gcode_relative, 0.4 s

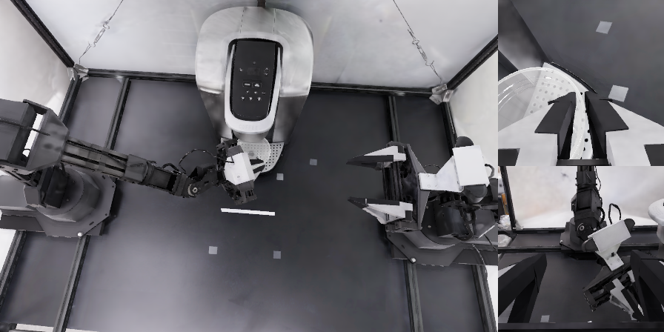R 4 -185 317, 0 100 9, 100 0 -1, 61. L 103 -22 107, 49 -73 -48, -87 -38 -31, 7. Camera -160 -18 786, 36 3 -93, 7 -100 0

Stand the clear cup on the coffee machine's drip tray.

T2 G91 G1 X1.2 Y-1.1 Z1.1 A0.1 B0.0 C-0.1 S24.0
